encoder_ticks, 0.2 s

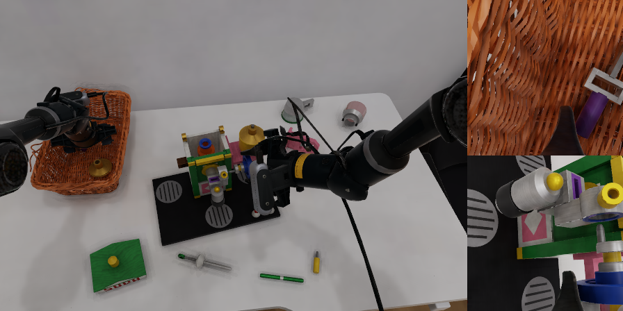R joints 20 120 -45 -35 -38 -55, 386 -80 151, 55 59 -59, 67 11 73, 49. L joints -4 157 -119 26 31 -40, 590 304 28, 43 20 -88, 25 -96 -9, 58. Camera 8 -5 695, 60 -7 -80, -11 -99 0
2277,3409,1531,1649,1612,1424,49,1997,3830,691,2344,2404,1590,58

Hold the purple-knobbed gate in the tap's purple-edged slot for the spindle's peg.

2277,3409,1531,1649,1612,1424,6,1997,3830,691,2343,2405,1591,59
